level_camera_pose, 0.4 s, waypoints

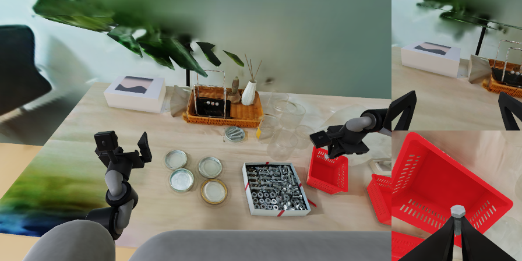R 457 510 383, 0 100 1, -9 -1 100, 7. L -189 428 383, 0 0 100, 99 -15 0, 89. Base. Camera 614, 1 72 69, 100 -1 0
R614627346500600501491499600007 L453607346500500600599485500089 B500500500

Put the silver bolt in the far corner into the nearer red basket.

R616629345500600500491500600001
